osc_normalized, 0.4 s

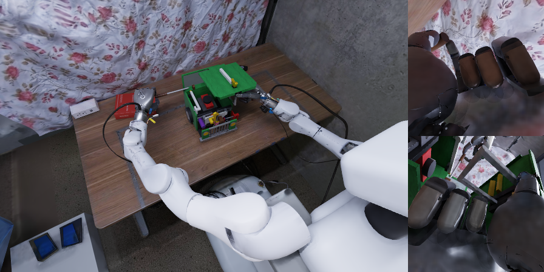R 550 -75 261, 7 100 2, -98 6 17, 63, tips -72 -125 233, -71 -203 233, -25 -142 141, -5 -144 132, 11 -151 128. L 770 244 176, 60 -30 -74, 77 -3 64, 13, tips -66 152 213, -68 177 217, -35 149 126, -22 154 116, -3 163 109. Camera 30 341 963, 46 -23 -86, -45 -89 0

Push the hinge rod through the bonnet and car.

[0.000, 0.000, 0.000, 0.000, 0.000, 0.000, 0.56, 0.000, 0.000, 0.000, 0.000, 0.000, 0.000, 0.000, 0.000, 0.000, 0.000, 0.000, 0.000, 0.000, 0.000, 0.000, -0.019, -0.068, -0.013, -0.031, -0.013, -0.004, 1.00, 0.000, 0.000, 0.000, 0.000, 0.000, 0.000, 0.000, 0.000, 0.000, 0.000, 0.000, 0.000, 0.000, 0.000, 0.000]
